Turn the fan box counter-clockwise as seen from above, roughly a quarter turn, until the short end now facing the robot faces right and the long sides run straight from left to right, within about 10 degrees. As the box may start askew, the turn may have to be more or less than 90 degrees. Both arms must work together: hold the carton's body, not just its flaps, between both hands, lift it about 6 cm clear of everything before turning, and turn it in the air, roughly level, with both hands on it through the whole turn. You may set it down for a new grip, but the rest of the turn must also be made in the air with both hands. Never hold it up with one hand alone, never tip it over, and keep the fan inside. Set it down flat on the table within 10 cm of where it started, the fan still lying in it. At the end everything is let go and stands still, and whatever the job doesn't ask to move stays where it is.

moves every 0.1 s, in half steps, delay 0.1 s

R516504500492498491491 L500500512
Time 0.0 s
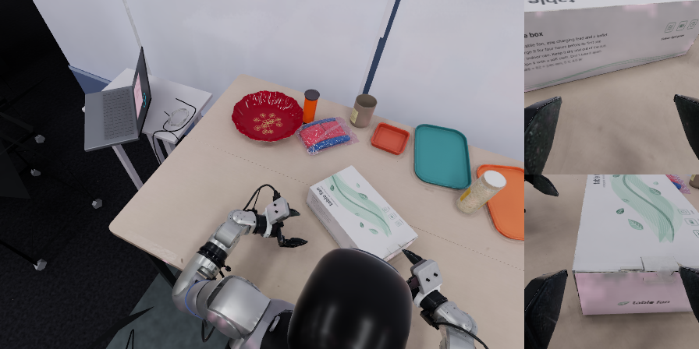C555 R573681316456529585587492548081e580672235 L527690340592537510515489402081e462670296

R531506501484494481491 L501498522502500499500
R546510503475492473485 L501500534
R553514504471492470489 L500502539503500501500
R556516509470492469493 L497502543504500502500
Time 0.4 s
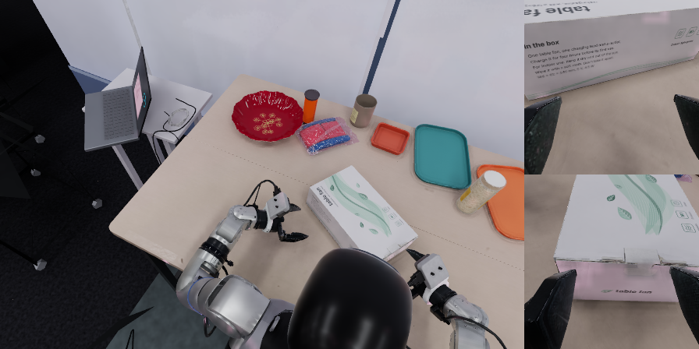C555 R580681317457544579583485553063e585668238 L527689346593535511515490402081e465670300

R557518511470492469500 L496502541504500502500
R555518514469492467500 L496504541504502502500
R555520514467492468500 L498504540
R550520517467492468500 L502502538503500501500
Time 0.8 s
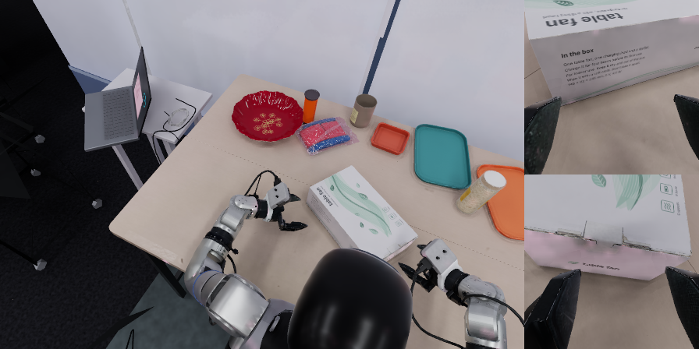C555 R588683320463564567575479562061e591660247 L528689353593535511514493401081e468669305

R550520517469494467500 L502502536503500501500
R543520519470494464500 L506502531504500500500
R534518519472494468500 L510502524
R523514512480496477500 L509502516
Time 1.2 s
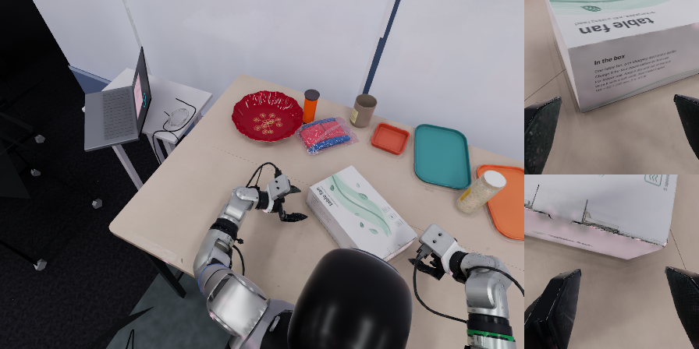C555 R595686324474581552567476570061e593654256 L529689359593535512515495401081e472668309

R519512509482496481500 L512500512503502501500
R514506513483496480500 L513498511
R513502518485496479500 L515498510
R513500511488498484500 L510498506
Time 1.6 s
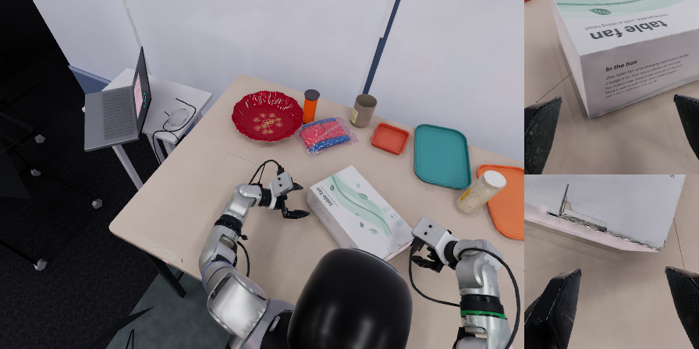C555 R596689326482589542562477575061e591651263 L530690361593535512515496401081e475667311

R511500510489498485500 L513498502503502501500
R507498512490498483500 L517496502
R502498515489496481500 L521494504
R506496510492498486500 L515496503
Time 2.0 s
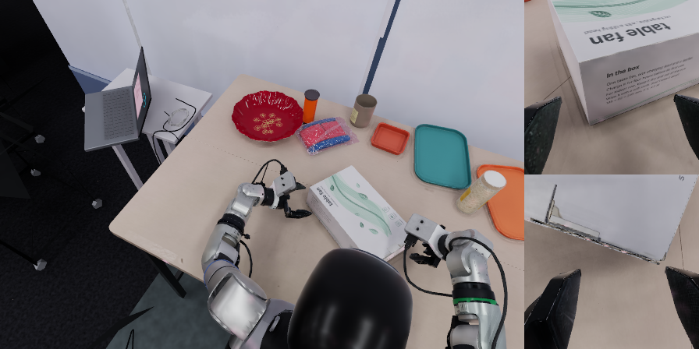C555 R596690327488593535558478579061e590649267 L533690361593535512514497401081e476667312

R508494507497500490500 L508498502
R509490504 L505498501
R507488508 L505496501
R505486509 L505494501
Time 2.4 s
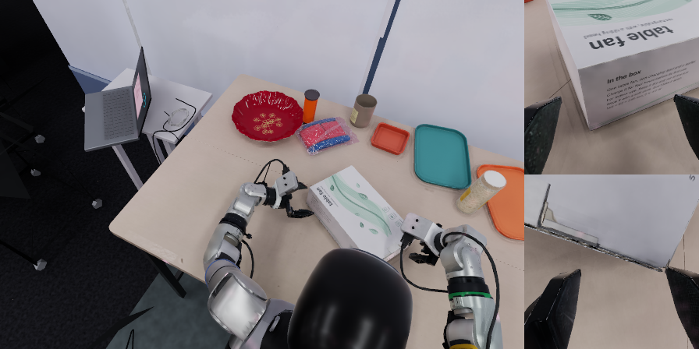C555 R597691327491594532557479579061e589649269 L533690362593536512514497401081e477667312

R505486509 L505494501
R503490505 L503496501
R502494503
R501496502
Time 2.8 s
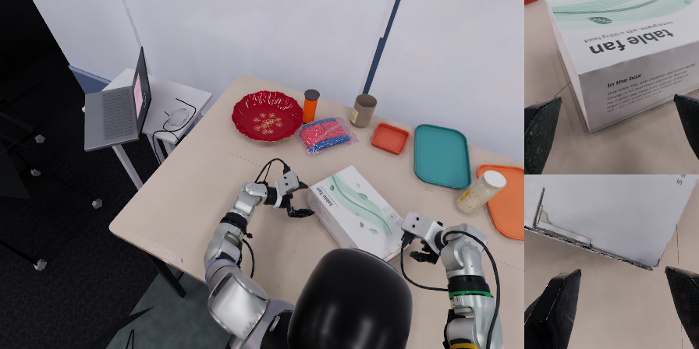C555 R597690328492594533557477579061e589648269 L534690362593535512513497401081e477667313

hold
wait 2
R481506511 L521506500
R464514521 L542514501
R455510526502496503500 L544514493501502497500
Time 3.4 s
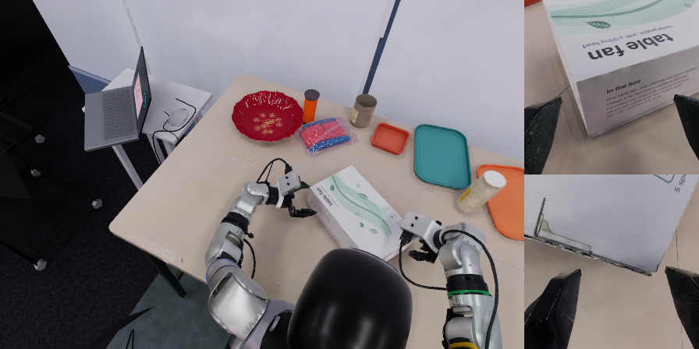C555 R594691330491594533557477579061e588649270 L538689362593534511513497401081e478667313

R459502521502492503500 L533512485499506498500
R464496518503490505500 L526504480499510498500
R457496521504486507500 L531502473498514497500
R447492524507484508490 L534498466498516492490
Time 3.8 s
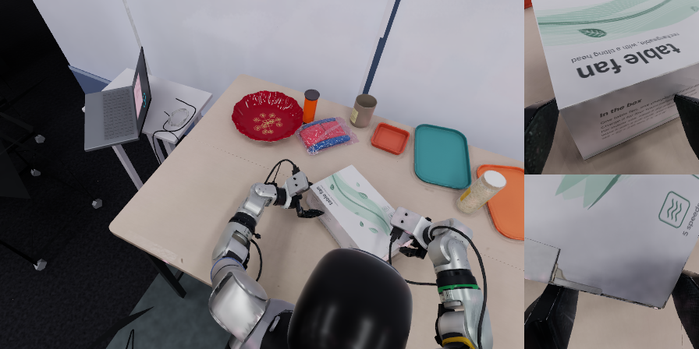C555 R592691331491594533557477579061e587649272 L540690362593535512514498401081e481667314

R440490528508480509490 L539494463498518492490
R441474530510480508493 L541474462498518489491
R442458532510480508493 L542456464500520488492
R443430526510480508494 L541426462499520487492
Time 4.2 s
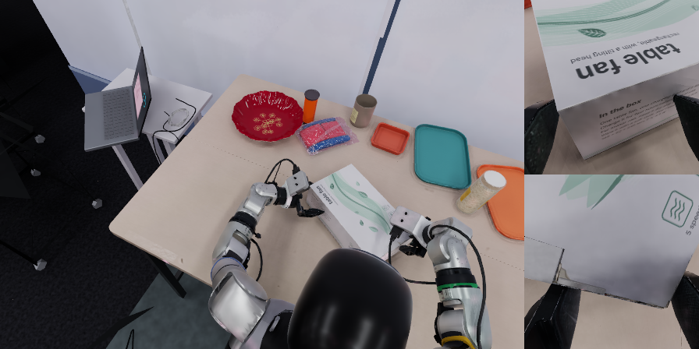C555 R591690332492594534556477579058e587648273 L540690363592536513515498401080e481667314

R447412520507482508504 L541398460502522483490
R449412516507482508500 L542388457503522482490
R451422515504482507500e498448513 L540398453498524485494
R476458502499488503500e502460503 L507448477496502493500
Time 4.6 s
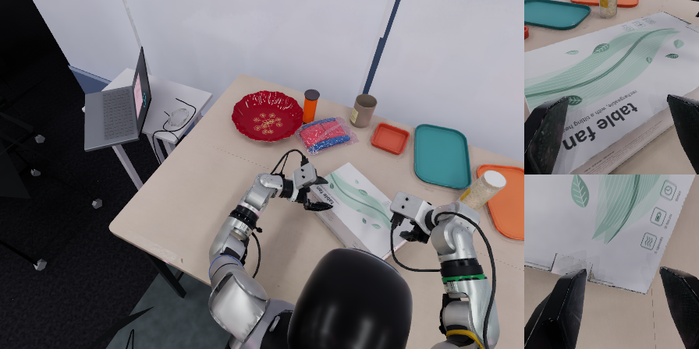C555 R584673336486592538548473583052e587642275 L546674357595530502502499400070e479665315

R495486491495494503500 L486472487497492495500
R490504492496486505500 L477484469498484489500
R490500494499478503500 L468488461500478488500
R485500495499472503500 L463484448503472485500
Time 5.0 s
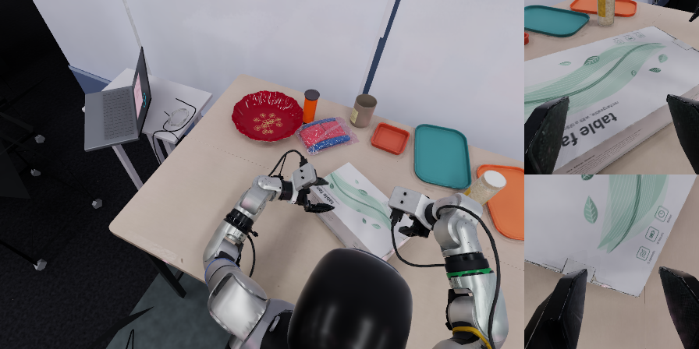C555 R583671335483592535542475587052e587638275 L542673352595528510512496401070e474668309

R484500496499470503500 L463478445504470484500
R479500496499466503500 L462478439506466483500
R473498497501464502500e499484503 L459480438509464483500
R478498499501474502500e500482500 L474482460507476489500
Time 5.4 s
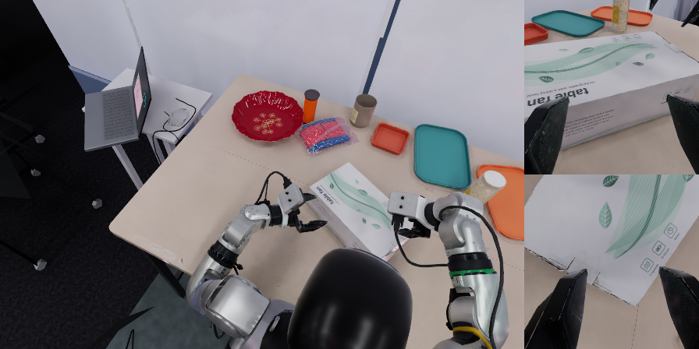C555 R580671334477592531524474594052e587637275 L534672341593520530532495405070e467674293

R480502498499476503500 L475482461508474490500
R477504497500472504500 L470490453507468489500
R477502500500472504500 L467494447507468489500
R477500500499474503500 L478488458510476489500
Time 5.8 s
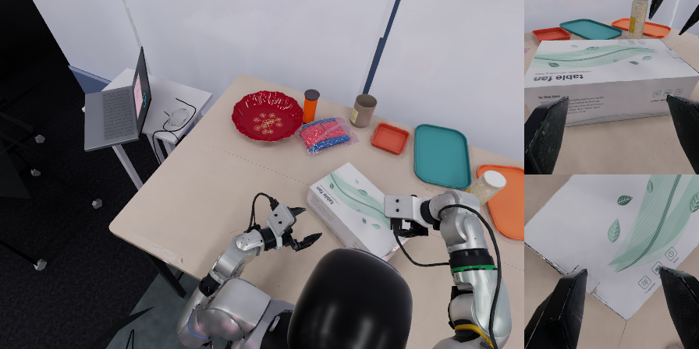C555 R577671334472592527508474596052e586636276 L529671333587513548549495413070e465676277

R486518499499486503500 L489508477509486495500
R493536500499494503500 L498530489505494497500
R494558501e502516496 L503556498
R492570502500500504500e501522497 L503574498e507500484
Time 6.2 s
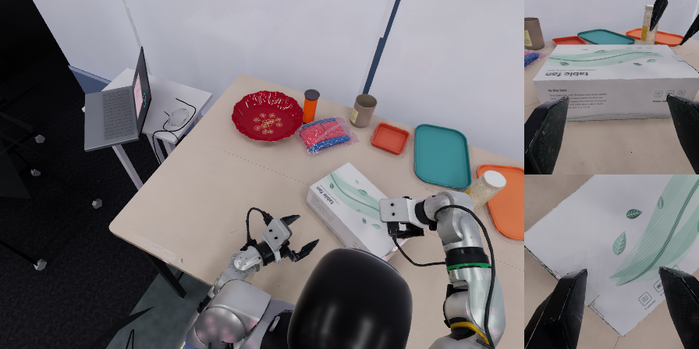C555 R575675335471592526502474596052e585637277 L527673332584508554554498416070e466675268

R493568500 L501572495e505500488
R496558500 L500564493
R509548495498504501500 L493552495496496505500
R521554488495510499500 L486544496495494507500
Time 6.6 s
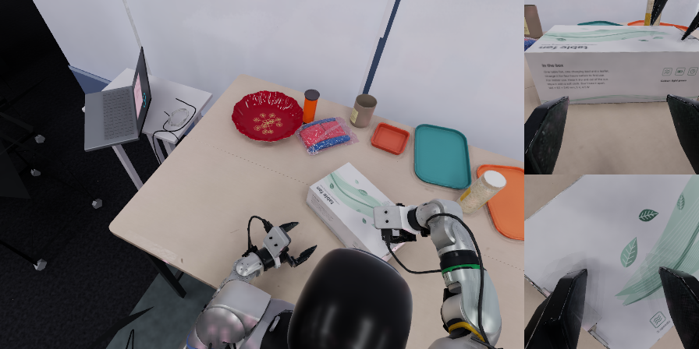C555 R574681335469591527501471596052e585639277 L527684333583509555555498416070e467676267

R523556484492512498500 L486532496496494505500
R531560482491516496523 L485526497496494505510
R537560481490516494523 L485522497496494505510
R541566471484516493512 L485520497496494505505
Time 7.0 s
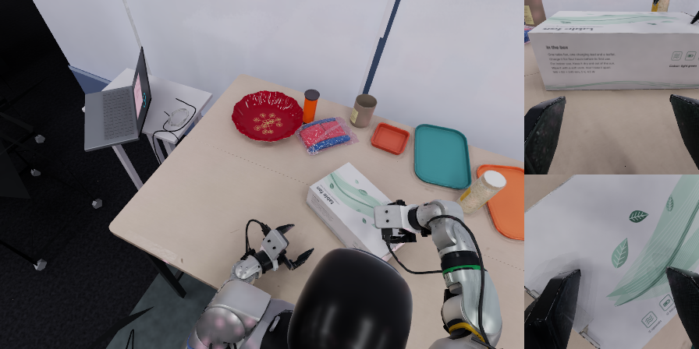C555 R574680338469589533501466594072e586639277 L525687333581511557557499418079e468676266

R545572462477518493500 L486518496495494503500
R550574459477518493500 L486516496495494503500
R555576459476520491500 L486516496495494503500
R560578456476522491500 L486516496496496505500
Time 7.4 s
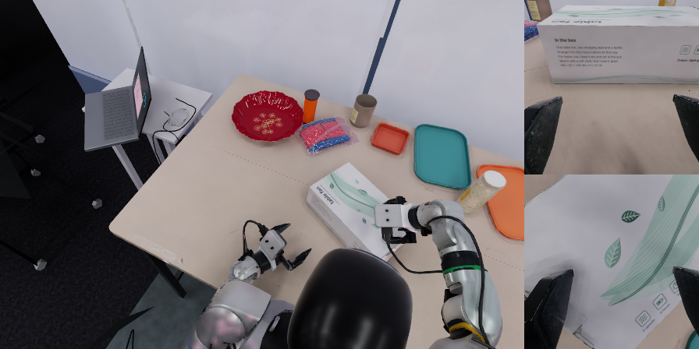C555 R574680338468589533501465594072e586639277 L523689334580513559560499420080e467675266

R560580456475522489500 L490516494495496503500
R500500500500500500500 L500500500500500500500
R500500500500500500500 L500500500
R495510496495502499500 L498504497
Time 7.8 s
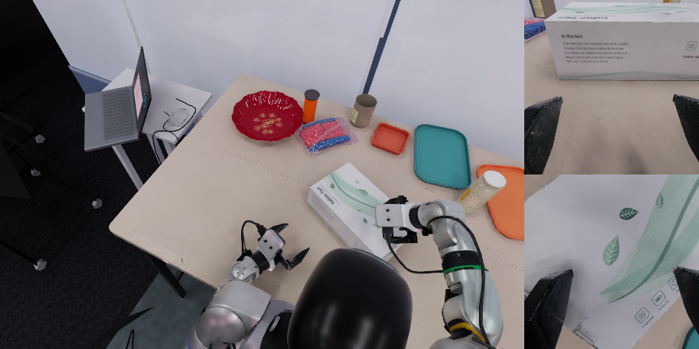C555 R576680338471590534502465594073e586639277 L523688335579512560560500420080e467675266

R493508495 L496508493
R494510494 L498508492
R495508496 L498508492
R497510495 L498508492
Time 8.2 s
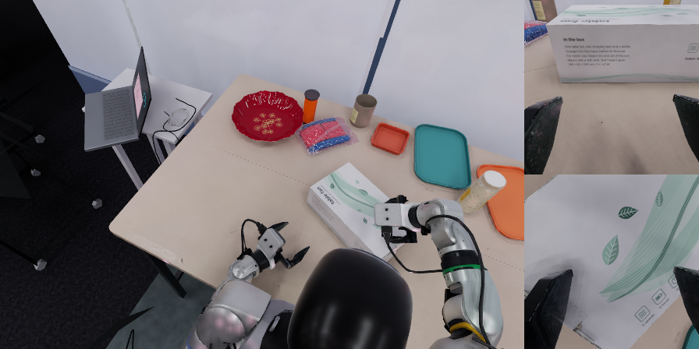C555 R576680338472590534503466594073e586639277 L523689335579512560560500420080e467675266

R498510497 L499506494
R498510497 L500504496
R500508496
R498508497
